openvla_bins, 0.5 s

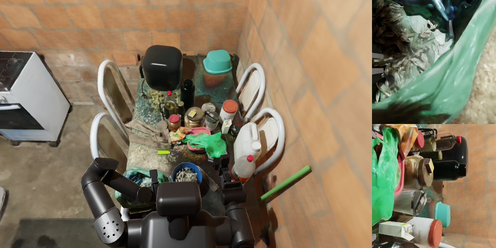R 181 164 1273, -17 -67 72, 99 -13 11, 107. L -196 433 1293, -20 35 91, 96 -11 26, 14. Camera 1379, 2 -55 -84

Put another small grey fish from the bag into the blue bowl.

128 128 128 128 128 128 255 125 131 137 130 140 124 35
